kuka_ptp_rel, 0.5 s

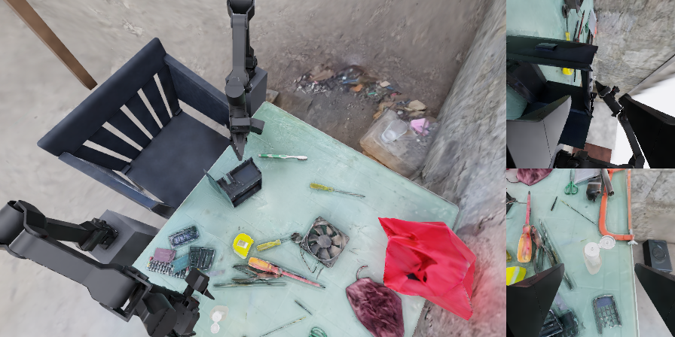R joints 4 91 62 -19 -1 -1, 427 -400 128, 67 6 -74, 9 -100 0, 86. L joints -60 96 43 43 -9 -97, 259 25 167, 61 -77 -18, 18 -8 98, 61. Camera 473 -223 862, -21 31 -93, 83 56 0

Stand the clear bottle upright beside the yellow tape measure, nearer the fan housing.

R: PTP_REL {A1 0.47, A2 3.56, A3 -1.95, A4 3.93, A5 -0.46, A6 -0.35}
L: GRIP(59.8)
